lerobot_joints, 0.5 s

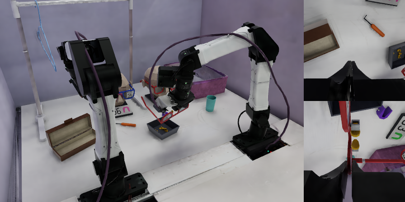R joints 65 100 77 -64 21 -37, 199 -71 132, 34 -10 -94, 93 21 32, 4. L joints 3 90 78 -55 16 -7, 334 271 171, 38 -27 -89, 5 -95 31, 0. Camera -466 417 610, 78 -39 -49, -45 -89 1
{"right_j1.pos": 64.9, "right_j2.pos": 99.8, "right_j3.pos": 76.7, "right_j4.pos": -63.5, "right_j5.pos": 20.7, "right_j6.pos": -37.0, "right_grip.pos": 5, "left_j1.pos": 2.9, "left_j2.pos": 89.9, "left_j3.pos": 77.8, "left_j4.pos": -55.1, "left_j5.pos": 16.1, "left_j6.pos": -7.2, "left_grip.pos": 0}

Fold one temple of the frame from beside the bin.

{"right_j1.pos": 70.2, "right_j2.pos": 113.3, "right_j3.pos": 92.3, "right_j4.pos": -63.3, "right_j5.pos": 37.2, "right_j6.pos": -32.9, "right_grip.pos": 0, "left_j1.pos": 3.0, "left_j2.pos": 89.9, "left_j3.pos": 77.8, "left_j4.pos": -55.1, "left_j5.pos": 15.8, "left_j6.pos": -7.1, "left_grip.pos": 0}
